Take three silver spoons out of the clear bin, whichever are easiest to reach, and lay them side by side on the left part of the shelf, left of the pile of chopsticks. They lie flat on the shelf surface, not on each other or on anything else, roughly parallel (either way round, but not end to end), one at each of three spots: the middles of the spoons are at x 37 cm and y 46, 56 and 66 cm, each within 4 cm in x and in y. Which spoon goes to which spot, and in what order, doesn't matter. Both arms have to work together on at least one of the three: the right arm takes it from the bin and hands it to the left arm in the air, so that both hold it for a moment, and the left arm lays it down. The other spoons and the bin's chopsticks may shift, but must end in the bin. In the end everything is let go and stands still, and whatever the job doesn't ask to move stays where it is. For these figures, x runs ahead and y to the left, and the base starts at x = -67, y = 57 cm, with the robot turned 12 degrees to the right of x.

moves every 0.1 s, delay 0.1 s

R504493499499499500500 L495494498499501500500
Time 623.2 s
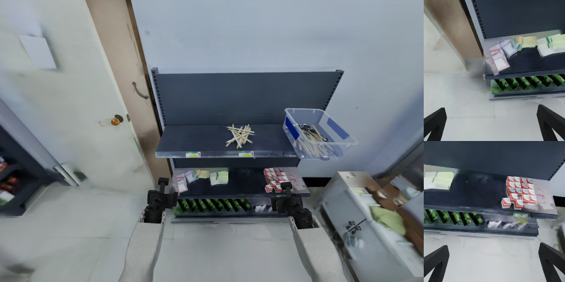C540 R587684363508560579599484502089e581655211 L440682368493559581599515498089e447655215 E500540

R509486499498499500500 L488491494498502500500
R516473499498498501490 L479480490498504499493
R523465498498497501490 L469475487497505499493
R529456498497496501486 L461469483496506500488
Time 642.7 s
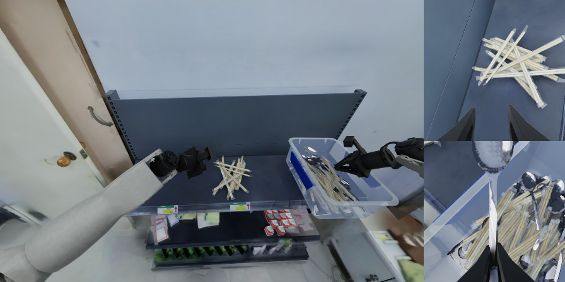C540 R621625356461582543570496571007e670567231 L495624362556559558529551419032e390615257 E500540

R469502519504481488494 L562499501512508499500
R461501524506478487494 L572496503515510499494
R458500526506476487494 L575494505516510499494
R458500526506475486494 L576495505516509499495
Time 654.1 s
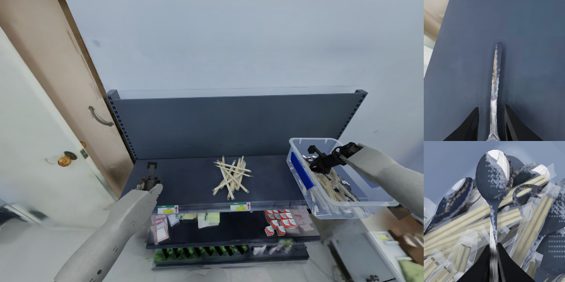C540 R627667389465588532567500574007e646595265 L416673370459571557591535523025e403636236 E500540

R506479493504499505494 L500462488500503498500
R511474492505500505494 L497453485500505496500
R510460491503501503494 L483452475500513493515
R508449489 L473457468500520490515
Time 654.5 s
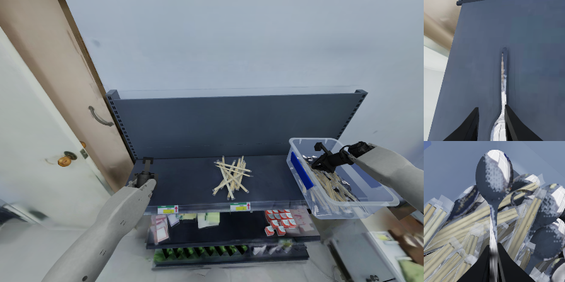C540 R629657386459583537568501574007e651591260 L416656366467573561594528517031e397632232 E500540

R506442488501501500494 L464459459499526487521e393397452
R505434490502502501494 L457452451499532484514e380355445
R499444473502503501494 L454440446500537481520e374306446
R492454457502503501494 L450429439500544478513e387310431
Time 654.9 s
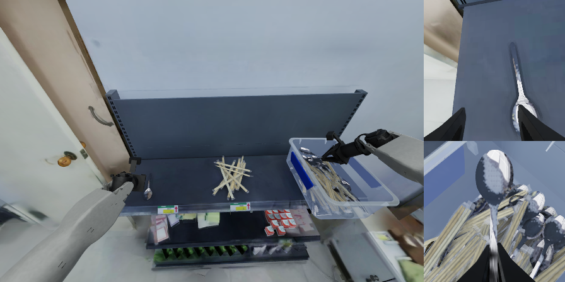C540 R629637382459582539569501572007e658584252 L409654360479575563597522506054e383622225 E500540

R485473441501503501494 L454427437500546478513e404328430
R484487433500503501494e528469439 L464426438499549477507e420349430
R485491442e522475449 L479432446500548479500e431367443
R484492451501503501494e518476456 L490440452499545482500e440382454
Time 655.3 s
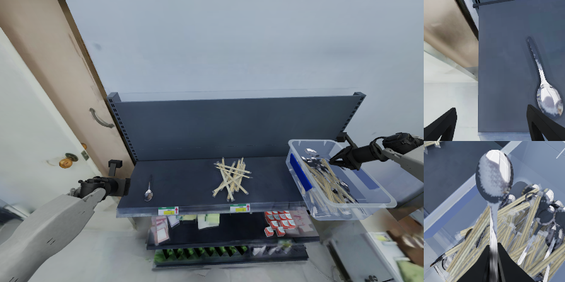C540 R629628363460580544573499568007e670575233 L397648350491575566599513499069e373607211 E500540

R484498457e515480465 L499447458499543484500e447395463
R486500466e512483474 L506451463499540487500e454406472
R494501476e509487483 L510456469498536489500e460416480
R498501487 L513459475499531491500e467428487
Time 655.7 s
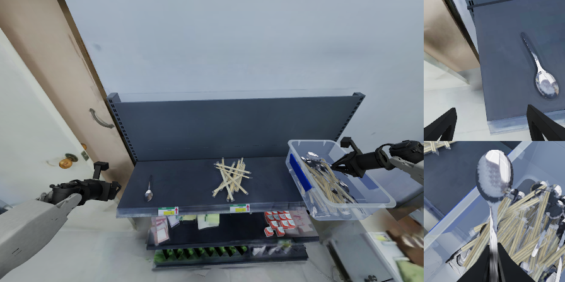C540 R625627360459579545574500567007e671572231 L394645352505575566599506486069e367597211 E500540

R500501496 L515467479498527493500e473440492
L516476482498522495500e478453496
R499497501 L514484486498516497500e483465499
R499497501 L510492490498510498500e488478501
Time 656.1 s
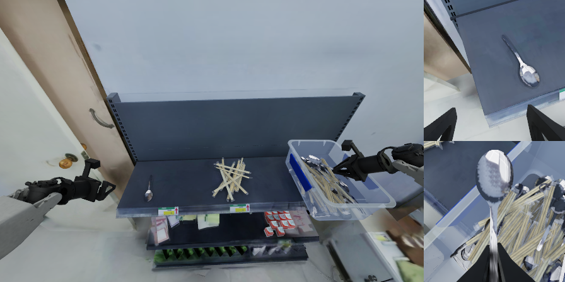C540 R625628358460580544574500567007e672571229 L395637348521573564595500468069e361585208 E500540

R499498500 L506499494498505500500e492490502
R500498500 L503501497
R500498500
R500498500 L501498500
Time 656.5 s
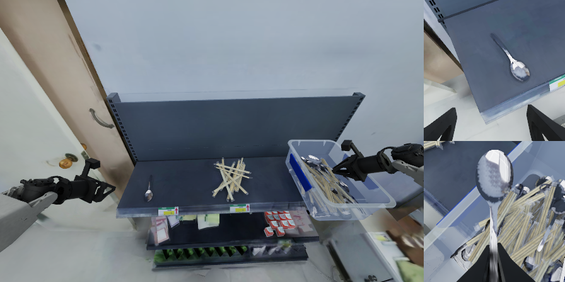C540 R624628358459580544574500567007e672571229 L397636347526574562592500462069e360580208 E500540

R500498500 L501498500
R500498500 L501498500
R500498500 L500497500
R500498500 L500497500
R500498500
R490498505
R480498509
R460498519500502500494
R447499524500503500494
